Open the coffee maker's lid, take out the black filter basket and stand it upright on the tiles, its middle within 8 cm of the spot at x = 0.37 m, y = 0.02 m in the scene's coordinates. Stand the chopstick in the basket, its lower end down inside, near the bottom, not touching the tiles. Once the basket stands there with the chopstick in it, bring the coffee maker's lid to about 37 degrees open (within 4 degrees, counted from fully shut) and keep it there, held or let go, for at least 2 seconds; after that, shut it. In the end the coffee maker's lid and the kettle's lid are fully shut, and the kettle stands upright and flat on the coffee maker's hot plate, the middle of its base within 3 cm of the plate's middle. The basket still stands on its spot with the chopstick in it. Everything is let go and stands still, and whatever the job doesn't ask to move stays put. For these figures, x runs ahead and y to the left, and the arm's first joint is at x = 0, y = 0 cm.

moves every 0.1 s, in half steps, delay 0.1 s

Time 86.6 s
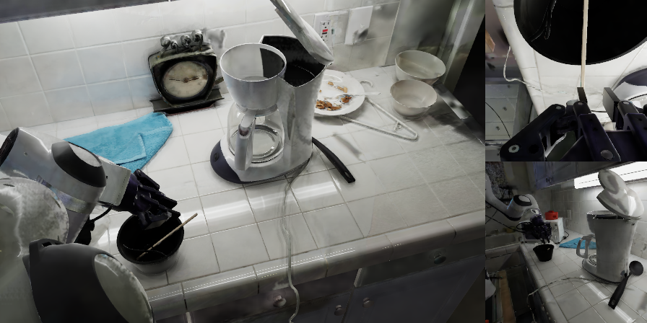C547 R458694393563574523468498595026e451593275

R547388504497474497500
R568386508497470497500
R579388510499466499500
R584390514499462499500
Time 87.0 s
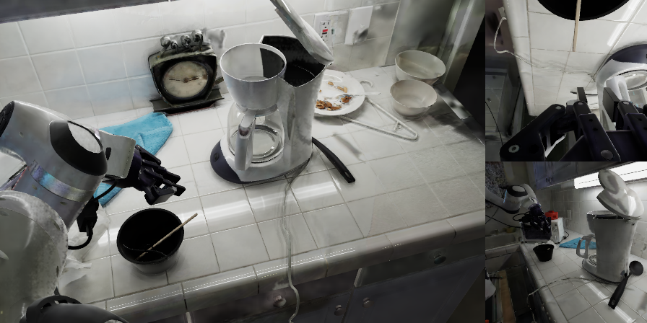C547 R464678396561573530458498591026e454596265

R584394517500460497473
R582396519501458496473
R581404523501458496477
R581410526501456496487
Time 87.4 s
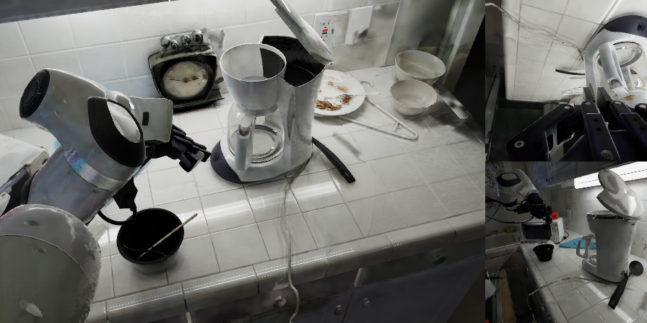C547 R477660401555572541442497582008e458599257

R583420533500454497500
R584428540500452497500
R578442543500454497500
R571454544499456496500
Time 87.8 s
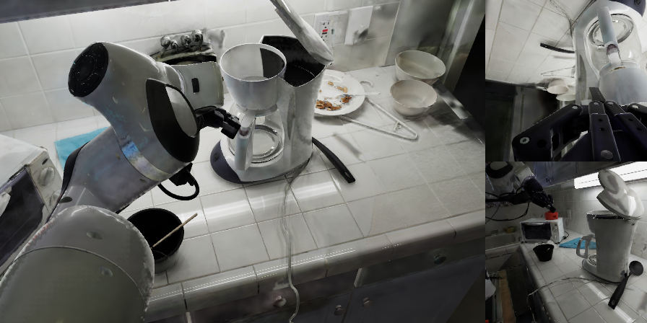C547 R491646407546570554427497568000e463599253

R556466543497462497500
R552472550497462497500
R553474560497462497500
R553476563497462497500
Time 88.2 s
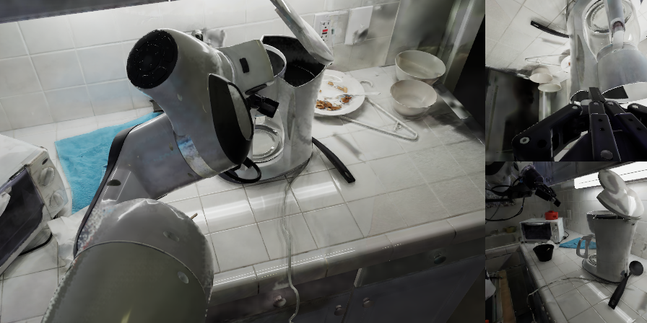C547 R502639412537569562416497554000e470598254

R559478568496462499500
R562480571496460499500
R558480570497460500500
R558480573497460500500
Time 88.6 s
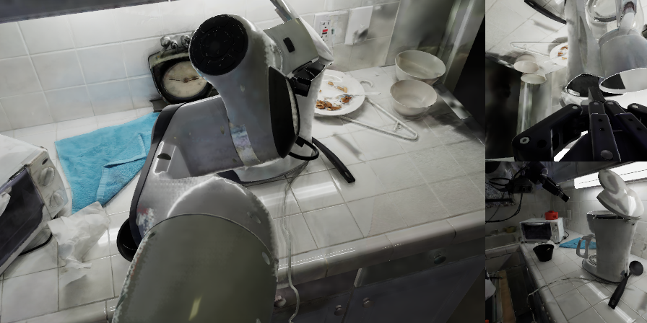C547 R512635418528568568408499539000e480595259

R558478576499460499500
R556478574500462500500
R558476576500460500500
R562476577500460497500
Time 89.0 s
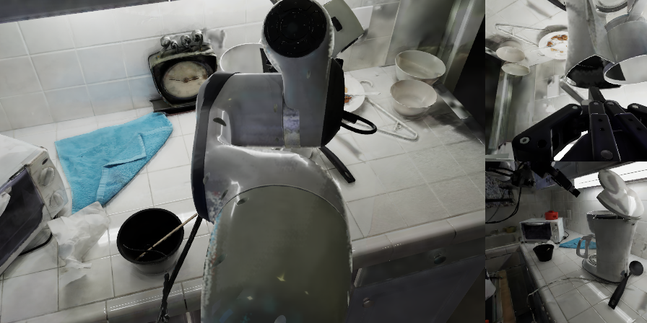C547 R523631426515567572402499522000e491593265

R559476574500462497500
R551478580500464497500
R539482583497466497500
R521488568494474497500
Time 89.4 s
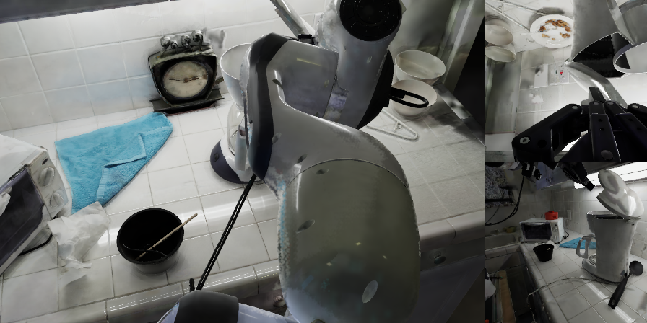C547 R533627435503565576400499506000e502593273

R498496568494482497500
R480502564494488497500
R473508563493492499500
R478510548494494500500
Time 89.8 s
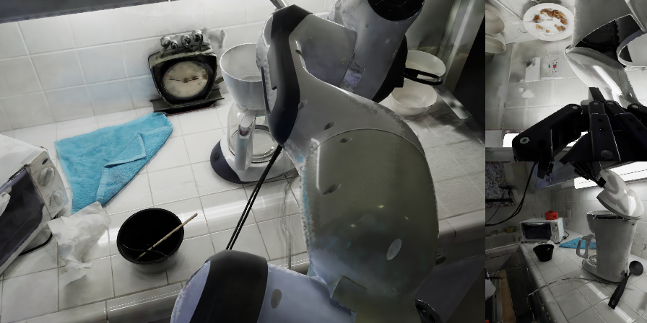C547 R534626442498565576400499498000e506593280

R484508543496494499500
R488506538496496499500
R488504536
R488504536
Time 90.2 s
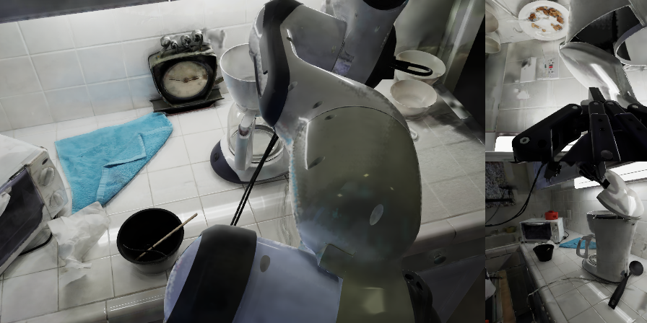C547 R532627447498566575400500497000e505591285

R486506534
R486506534
R486506534
R489504531
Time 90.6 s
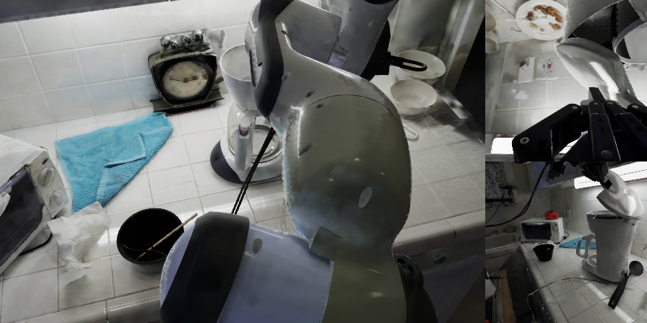C547 R530627450498567575400499497000e504591288

R492502526
R496502521
R496502518
R496502516
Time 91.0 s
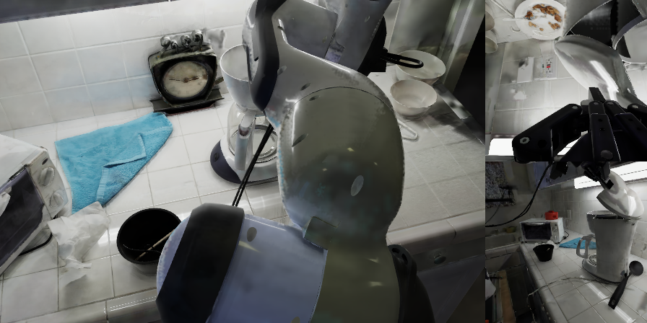C547 R530627451498567574400500498000e503591290

R495502514
R495502514
R496502510
R500502506
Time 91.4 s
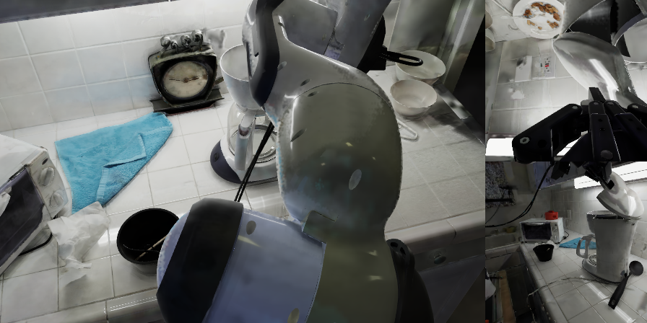C547 R529627453497567574400500496000e503590291

R501500501
hold
hold
R499500496
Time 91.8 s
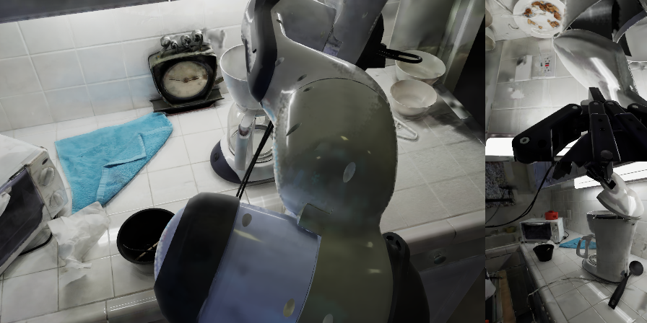C547 R529627454497567574400500496000e502590292

R499502496
R499502496
R499502496
R499502496
R499502496
R491506494
R486512492
R481516490
R477518489
R479516490
R480514489
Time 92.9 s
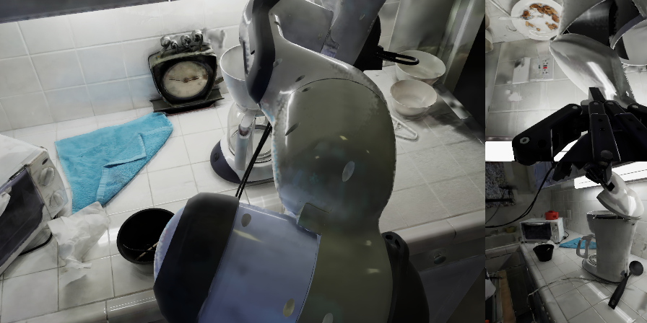C547 R528629454496568573400500495000e502590292

R483512486
R484510487
R487508487
R491506489
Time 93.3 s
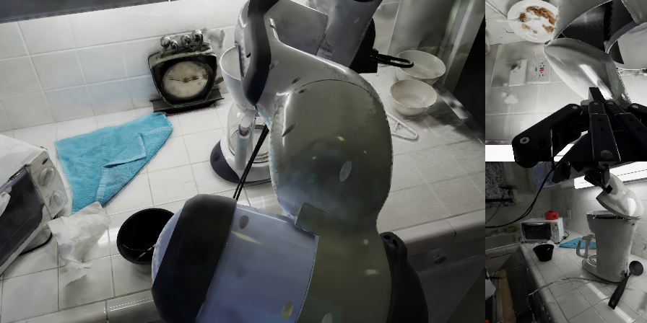C547 R526631453496568573400500494000e502590292

R493502490
R496502490
R496500493
R496500493
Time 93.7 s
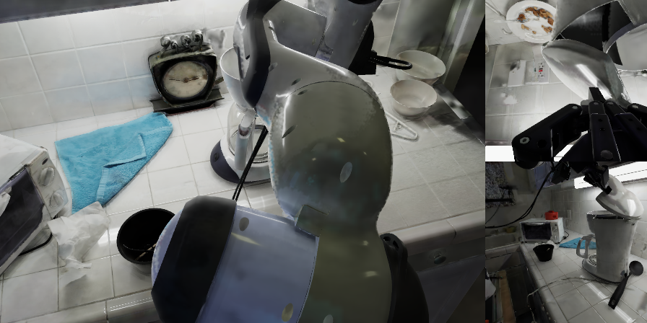C547 R525631453496568573400500494000e502590292

R496502493
R497502494
R499502496
hold
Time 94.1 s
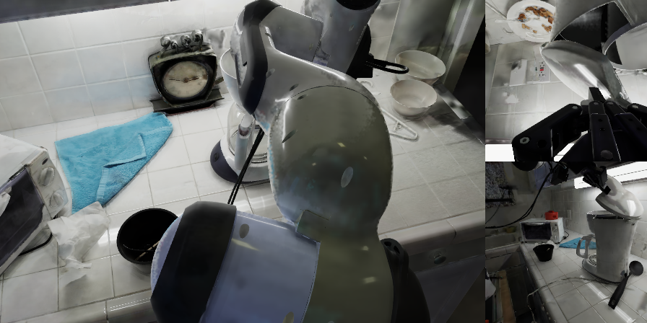C547 R524631452497567574400500496000e502590290

hold
hold
hold
hold
hold
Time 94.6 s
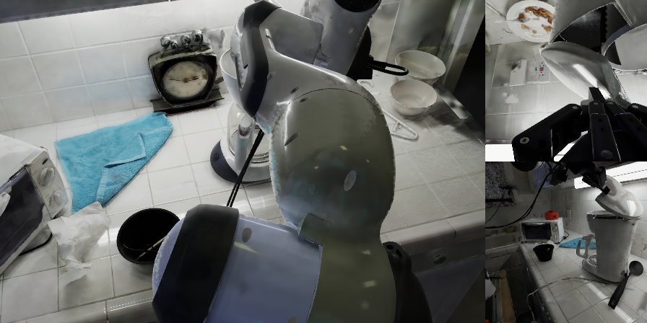C547 R524632452497567574400500496000e502590290

hold
hold
hold
hold
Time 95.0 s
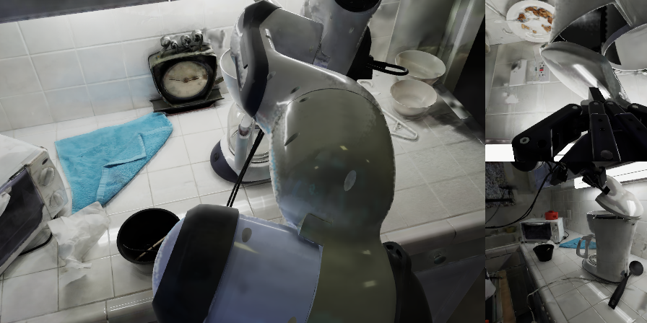C547 R524632452497567574400500496000e502590290

hold
hold
hold
hold
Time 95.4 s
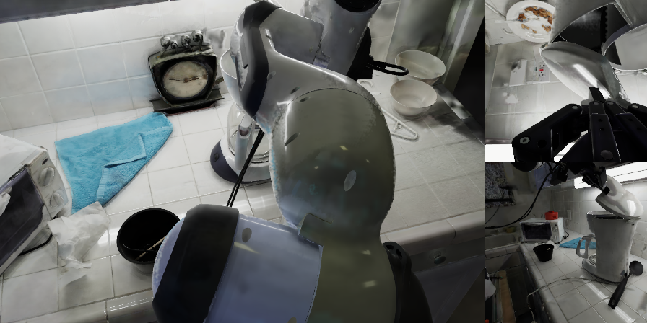C547 R524632452497567574400500496000e502590290

hold
hold
hold
hold
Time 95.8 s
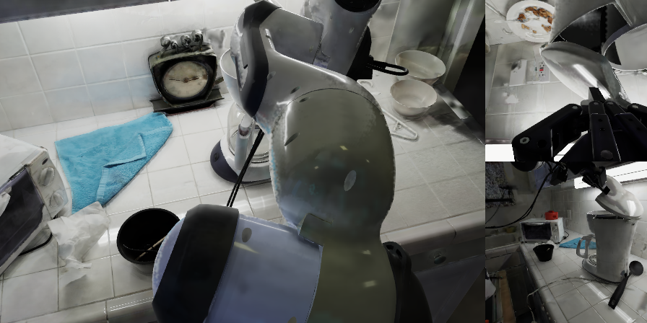C547 R524632452497567574400500496000e502590290

hold
hold
hold
hold
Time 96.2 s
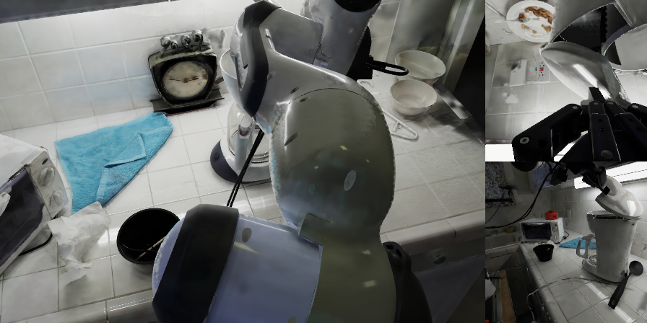C547 R524632452497567574400500496000e502590290

hold
hold
hold
R490512496
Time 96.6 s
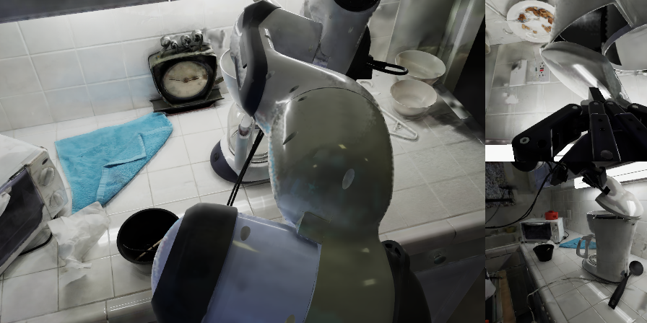C547 R524632452497567574400500496000e502590290

R479526490
R470542488
R462554485
R463560484
R469558483
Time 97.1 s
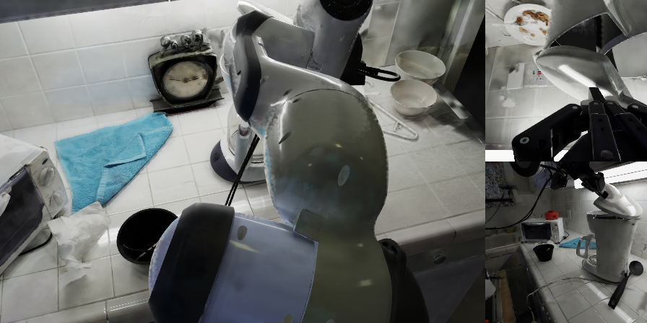C547 R521636452497567574400501495000e502590290

R476548485
R480540486
R484532487
R489528489
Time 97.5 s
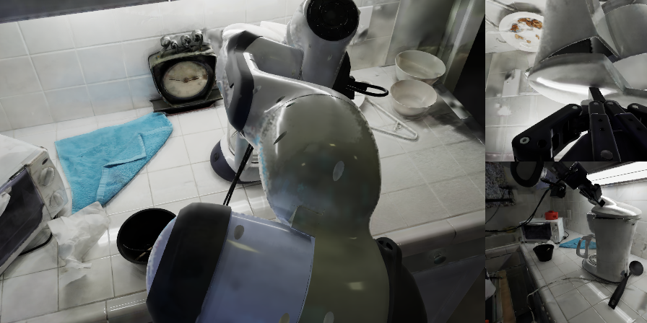C547 R518643451497568574400501495000e501590290

R489526489
R490520490
R491522492
R493522490
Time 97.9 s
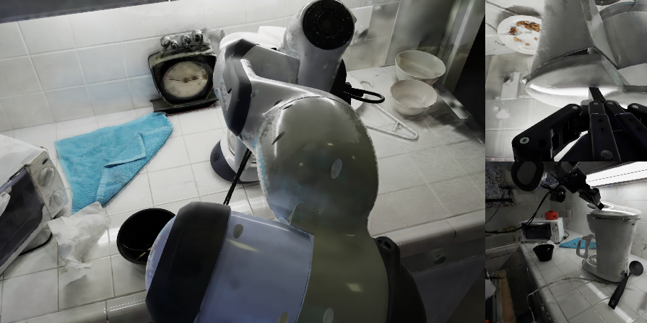C547 R517646450497568574400501495000e501590291

R494522492
R494518492
R496512493
R496510493
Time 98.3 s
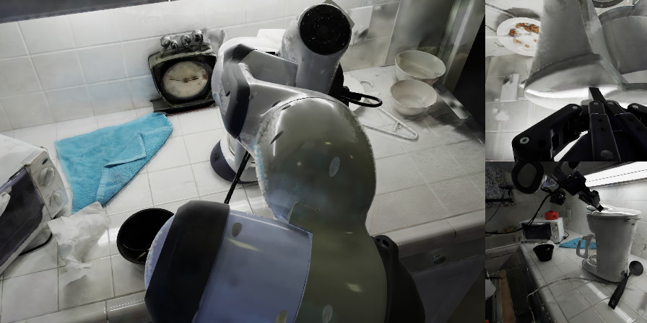C547 R517647450497568574400501495000e501590291

R498508493
R498508493
R497506494
R497504494
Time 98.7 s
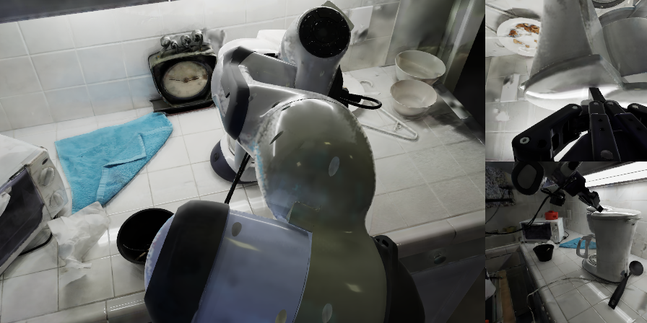C547 R517648450498567574400501496000e501590291

R497502494
R496502493
R496502493
R494502494
